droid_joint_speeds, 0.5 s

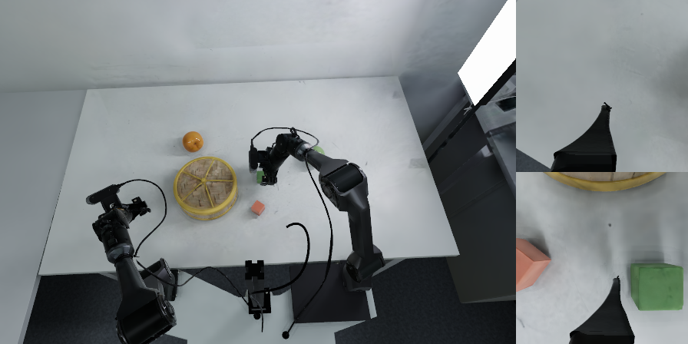R joints 28 122 -85 23 50 -76, 360 -31 32, 0 34 -94, 100 0 0, 66. L joints 31 50 -31 -5 43 5, 195 401 151, 47 24 -85, 45 -89 0, 75. Camera -163 -1 1053, 46 -1 -89, -5 -100 -1

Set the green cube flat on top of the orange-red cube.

[0.00, 0.01, 0.00, 0.00, 0.00, 0.00, 0.34, 0.00, 0.00, 0.00, 0.00, 0.00, 0.00, 0.24]
